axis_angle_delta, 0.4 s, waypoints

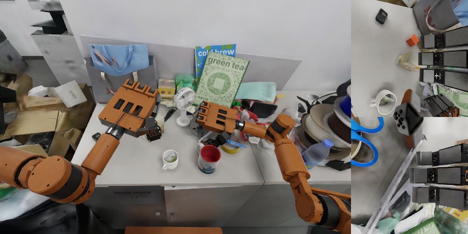R 568 -125 17, 6 5 -100, -92 -39 -8, 12, tips -135 -60 124, -122 -84 121, -86 -98 113, -66 -125 102. L 485 87 194, 6 0 -100, 89 45 5, 32, tips -134 63 125, -128 101 124, -103 126 124, -80 151 112. Base. Head 0 46. Camera 85 1 656, 69 0 -72, 1 -100 1

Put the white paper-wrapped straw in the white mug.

right position: -0.4 0.0 5.3; rotation: 0.98 -0.21 0.06 0.1; gripper: 1.1; thumb: 0.0 0.1 0.1; index: 0.0 0.0 0.0; middle: 0.0 0.0 0.0; ring: 0.0 0.0 0.0
left position: 0.0 0.0 0.0; rotation: 0.17 -0.36 -0.91 0.1; gripper: 3.1; thumb: 0.0 0.1 -0.1; index: 0.0 0.0 0.0; ring: 0.1 -0.1 0.0
base: 0.0 0.0 0.0
head: 0.0 -0.1
